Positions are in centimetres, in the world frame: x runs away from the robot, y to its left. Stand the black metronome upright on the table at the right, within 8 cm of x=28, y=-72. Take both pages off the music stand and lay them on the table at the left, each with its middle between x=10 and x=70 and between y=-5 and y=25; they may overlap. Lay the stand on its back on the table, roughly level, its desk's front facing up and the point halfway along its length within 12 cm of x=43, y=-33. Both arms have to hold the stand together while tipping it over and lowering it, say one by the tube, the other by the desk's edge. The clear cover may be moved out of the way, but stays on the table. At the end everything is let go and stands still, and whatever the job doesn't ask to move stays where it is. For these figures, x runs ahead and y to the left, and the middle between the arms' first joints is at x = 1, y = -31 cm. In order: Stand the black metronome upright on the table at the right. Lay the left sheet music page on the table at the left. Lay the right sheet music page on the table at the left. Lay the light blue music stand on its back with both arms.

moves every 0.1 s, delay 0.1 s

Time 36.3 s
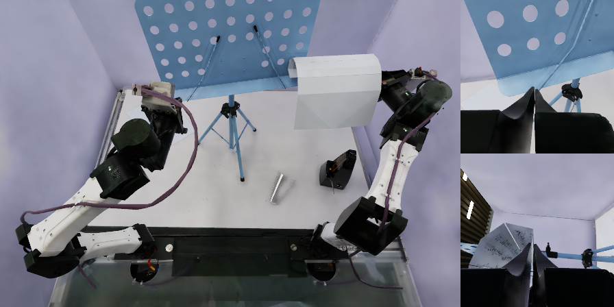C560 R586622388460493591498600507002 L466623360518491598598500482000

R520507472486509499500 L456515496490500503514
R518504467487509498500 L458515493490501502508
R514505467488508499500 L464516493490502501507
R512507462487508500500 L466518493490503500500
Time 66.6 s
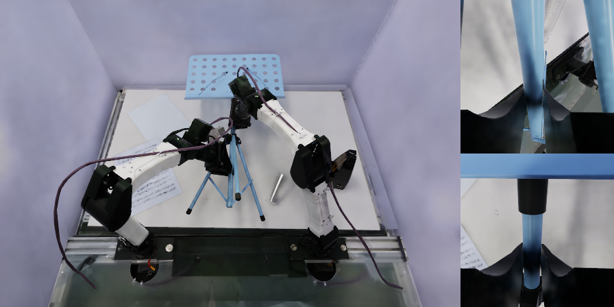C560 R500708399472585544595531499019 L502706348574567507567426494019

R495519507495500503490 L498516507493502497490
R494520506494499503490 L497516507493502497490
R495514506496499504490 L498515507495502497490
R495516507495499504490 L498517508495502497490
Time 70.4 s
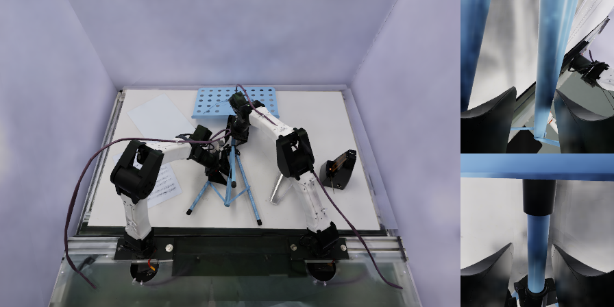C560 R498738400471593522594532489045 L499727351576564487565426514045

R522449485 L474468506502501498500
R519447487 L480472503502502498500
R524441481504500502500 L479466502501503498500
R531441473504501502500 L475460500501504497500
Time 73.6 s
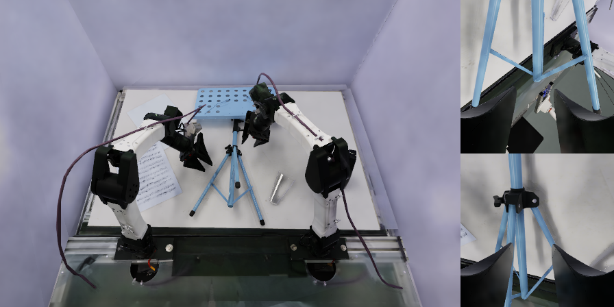C560 R515710382471593523594532488046 L479705355577563488564424512045

hold
hold
hold
hold
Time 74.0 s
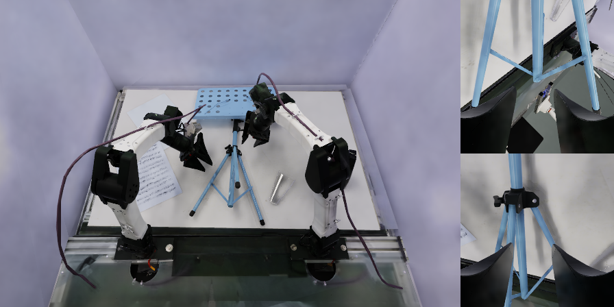C560 R515710382471593523594532488046 L479705355577563488564424512045

done
